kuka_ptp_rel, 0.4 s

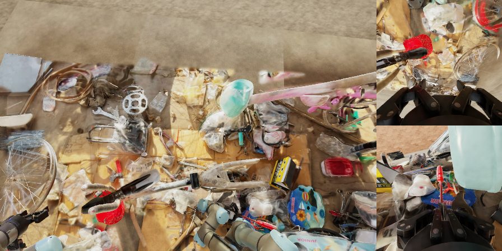R joints -49 -80 -152 -89 69 -2, 178 -450 54, -32 -74 -59, -84 51 -19, 8. L joints 108 -107 80 -88 -101 18, 381 513 568, 45 -3 -89, 3 100 -2, 87. Camera 235 -127 1615, 37 -7 -93, -19 -98 0

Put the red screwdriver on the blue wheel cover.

R: PTP_REL {A1 -0.54, A2 -1.11, A3 -0.88, A4 2.30, A5 -0.34, A6 -0.58}
R: GRIP(0.0)
L: GRIP(87.2)
